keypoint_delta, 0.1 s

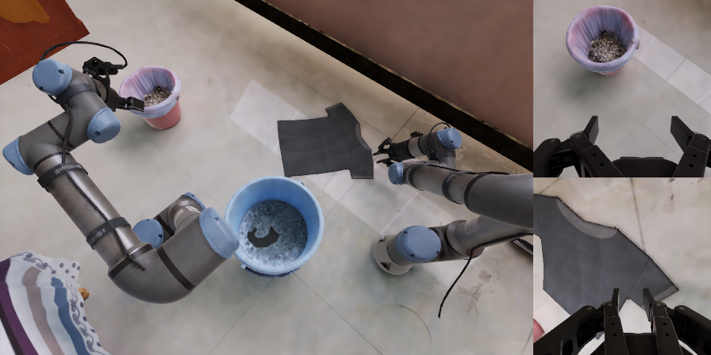R 468 1032 589, -45 86 26, 47 47 -75, 32. L -463 700 590, 3 89 46, 100 -1 -3, 88. Camera 1126, -1 90 43, 100 1 0

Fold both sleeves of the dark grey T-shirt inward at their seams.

R450488484556534488538511479
